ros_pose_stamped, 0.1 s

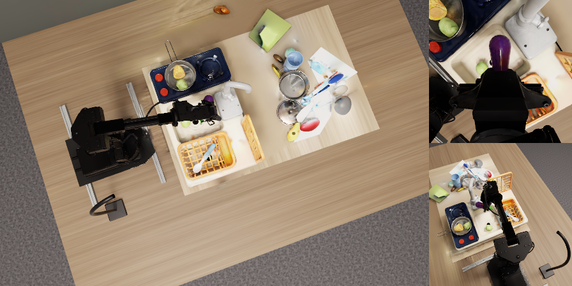R 272 -4 195, 5 16 -99, 79 -61 -6, 18. Camera 222 -209 1243, 5 11 -99, 95 -32 1
pose: {position: {x: 0.2720, y: -0.0043, z: 0.1946}, orientation: {x: -0.894, y: -0.439, z: -0.059, w: 0.063}}
gripper: {position: 0.0176}

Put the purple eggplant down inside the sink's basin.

pose: {position: {x: 0.2694, y: -0.0010, z: 0.1624}, orientation: {x: -0.890, y: -0.447, z: -0.051, w: 0.074}}
gripper: {position: 0.0106}
